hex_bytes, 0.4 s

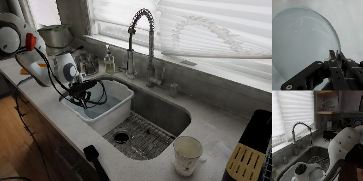R -327 650 875, 19 98 -3, -84 15 -52, 5. Camera 549, -1 52 85, 100 2 0

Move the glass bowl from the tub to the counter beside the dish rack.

8057FD7F2800800800FFF
